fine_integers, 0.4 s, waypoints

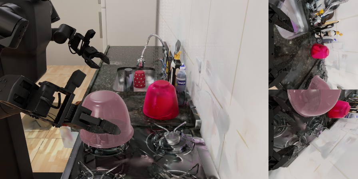R 392 -419 288, 75 26 -61, 59 -69 43, 85. L 290 284 263, 75 -41 -52, -46 -89 3, 95. Camera 457 -1094 747, -1 91 -41, 100 1 0
39163,-41872,28775,24566,11913,13370,8489,28972,28357,26320,24680,-5882,13721,9460

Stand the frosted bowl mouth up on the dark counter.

39275,-41492,28033,23240,13248,12682,7756,29596,26424,25606,23915,-6543,13729,9460
